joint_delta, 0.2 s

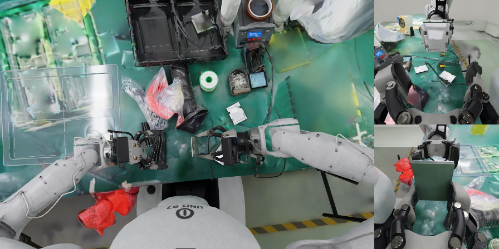R joints 13 -30 -49 -118 -43 -24 -32, 245 -32 247, -9 98 -15, 100 10 0, 51. L joints 78 -28 -38 -110 69 -33 42, 235 67 244, 9 -99 12, -100 -9 0, 93. Camera 287 -13 977, 3 2 -100, -1 -100 -2

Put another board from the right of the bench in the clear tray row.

R488500513491510508511460 L499490502498499503498501
